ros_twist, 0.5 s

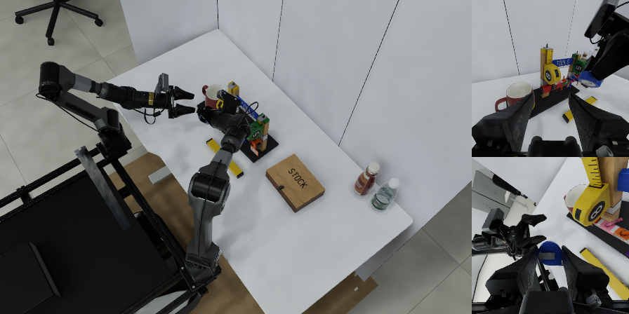R 268 65 192, -4 82 -57, 62 -42 -66, 41. L 264 163 164, 84 -50 -23, -49 -87 9, 62. Camera -151 -672 1291, 31 42 -85, 81 -59 0

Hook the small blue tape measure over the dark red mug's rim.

right_twist: {linear: {x: 0.000, y: 0.001, z: -0.002}, angular: {x: 0.00, y: 0.01, z: 0.00}}
right_gripper: {position: 0.000}
left_twist: {linear: {x: -0.035, y: -0.055, z: 0.023}, angular: {x: 0.19, y: -0.40, z: -0.35}}
left_gripper: {position: 0.062}
